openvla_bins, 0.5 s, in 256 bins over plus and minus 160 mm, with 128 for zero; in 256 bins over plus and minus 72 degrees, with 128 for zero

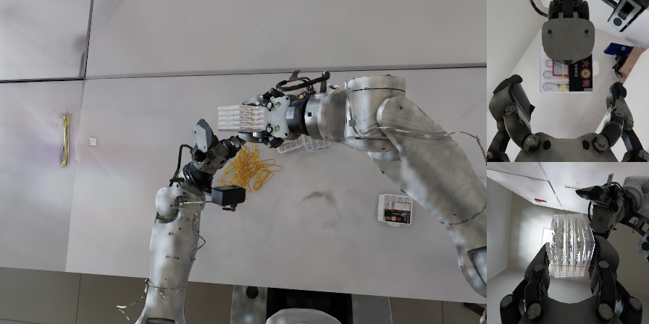R 7 -82 632, -73 -6 68, -2 100 7, 53. L -21 -70 656, 54 -66 -53, 68 -4 73, 108. Camera 916, -18 -13 -98

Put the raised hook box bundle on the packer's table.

128 128 128 128 128 128 26 131 124 125 128 128 128 229
